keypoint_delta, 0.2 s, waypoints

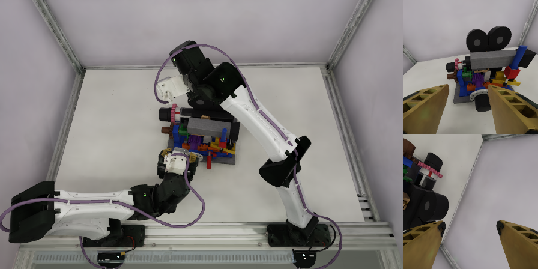R -57 615 558, -28 61 74, -39 -77 50, 82. L -84 782 377, 15 21 97, 98 10 -17, 63. Camera 966, -2 87 49, 100 2 0

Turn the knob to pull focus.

R500499500501505497499499503 L524544484488493505496491499
